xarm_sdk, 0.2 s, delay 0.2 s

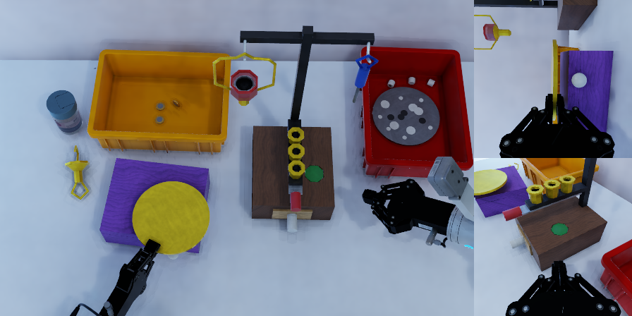R 512 -106 90, 42 82 -38, 89 -46 0, 0. L 420 234 80, 90 -43 0, 1 1 -100, 5. Camera 97 94 1056, 44 1 -90, 3 -100 0
right.set_servo_cartesian([511.9, -105.8, 89.5, -179.4, -67.9, 62.2])
right.set_gripper_position(0)
left.set_servo_cartesian([420.2, 234.3, 79.8, -90.0, 0.8, -115.8])
left.set_gripper_position(59)

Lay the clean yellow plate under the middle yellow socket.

right.set_servo_cartesian([511.8, -105.8, 89.4, -179.4, -67.9, 62.2])
left.set_servo_cartesian([419.8, 178.5, 81.2, -89.6, 0.4, -114.9])
left.set_gripper_position(0)
